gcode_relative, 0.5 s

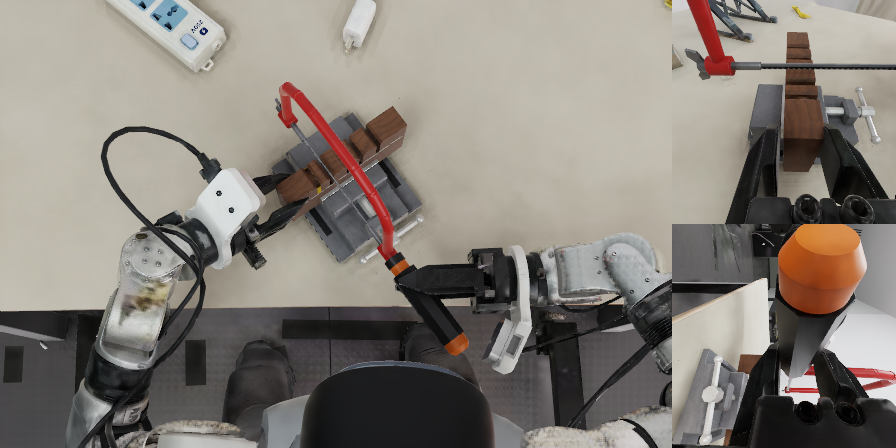R 182 -28 122, -10 99 -2, 1 2 100, 25. L 273 94 93, 58 -72 -39, -78 -63 1, 26. Camera 59 37 934, 21 1 -98, 6 -100 0

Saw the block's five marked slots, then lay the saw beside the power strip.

T1 G91 G1 X-10.0 Y2.7 Z-5.5 A0.1 B-0.1 C-0.1 S0.0
T2 G91 G1 X0.0 Y0.0 Z0.0 A0.0 B0.0 C0.0 S0.0
